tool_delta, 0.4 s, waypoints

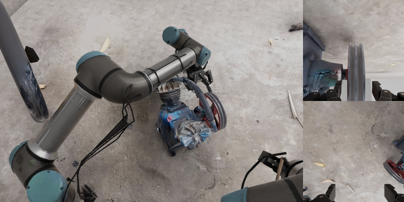R 337 583 179, 30 87 40, -81 1 58, 87. L 240 872 619, 35 34 -87, 93 0 37, 58. Camera 1011, 0 83 55, 100 0 0

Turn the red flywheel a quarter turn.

R500500500500500500501 L499500509500500500500
